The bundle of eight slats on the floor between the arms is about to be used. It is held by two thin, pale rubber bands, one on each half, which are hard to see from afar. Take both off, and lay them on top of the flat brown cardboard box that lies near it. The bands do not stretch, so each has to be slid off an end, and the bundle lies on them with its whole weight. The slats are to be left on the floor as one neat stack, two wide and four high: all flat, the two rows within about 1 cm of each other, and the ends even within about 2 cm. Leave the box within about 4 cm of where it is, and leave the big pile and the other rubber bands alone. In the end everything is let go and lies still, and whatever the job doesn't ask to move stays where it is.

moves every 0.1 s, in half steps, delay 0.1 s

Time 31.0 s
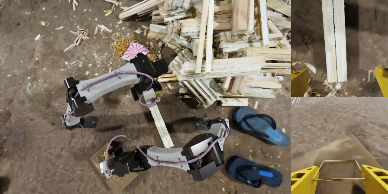C581 R447657191414544474471500596059 L502649277510594468407497463094

R503502497499500499504
R503502497
R503502497499500499490
hold
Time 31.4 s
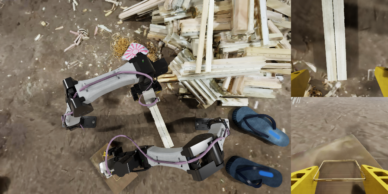C581 R447657191414544474471499596059 L502648277510594469407498463094

R501502499499500499504
hold
R501502499499500499490
hold
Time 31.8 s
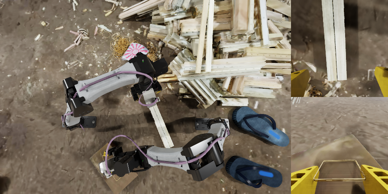C581 R447657191414544474471499596059 L502648277510594469407498463094

R501502499499500499536
R501500499500500500536
R507480501500500500524
R513456509
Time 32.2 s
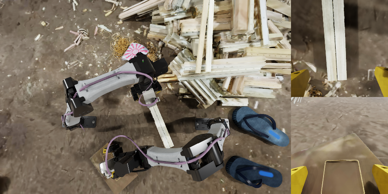C581 R448658190415545473470500595094 L502648277511594469407498463094

R538428520
R561400527
R579372535499502507500
R580358533497502513500
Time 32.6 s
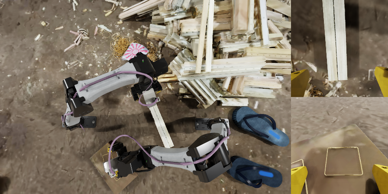C581 R456654192417550473469500595094 L503648277511594469407498463094

R573380532498502511500
R564412530499504507500
R541448523
R524472518
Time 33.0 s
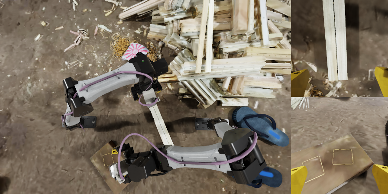C581 R465641195415546472469501595094 L503648277511594469407498463094

R512478513
R509476514
R508474512500504506500
R508472512500504506500
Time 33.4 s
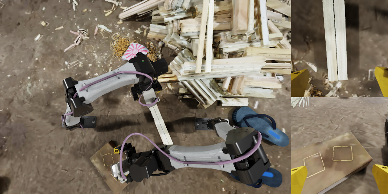C581 R467641195416547472469501595094 L503648277511594469407498463094

R504470511499504507500
R501470508499502507500
R498482509
R498496506
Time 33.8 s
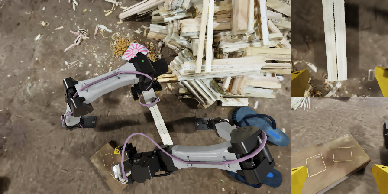C581 R468637196415545472469501595094 L503649277511594469407498463094

R497504503
hold
hold
hold
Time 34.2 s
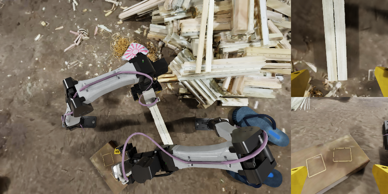C581 R468637196415545472469501595094 L503649277511594469407498463094

hold
hold
hold
R500504500
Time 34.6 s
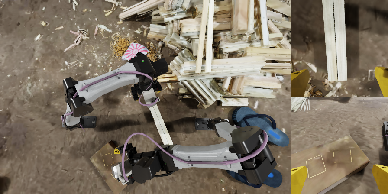C581 R468637196415544472469501595094 L503649277511594469407498463094

R500504500
R500504500
R500506500
R500504500
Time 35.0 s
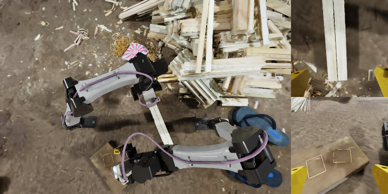C581 R468637196415544472469501595094 L503649277511594469407498463094

R500504500
R500504500
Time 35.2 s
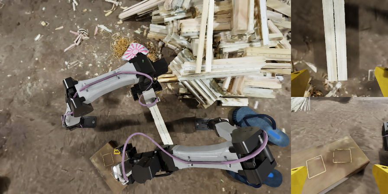C581 R468637196415544472469501595094 L503649277511594469407498463094

done
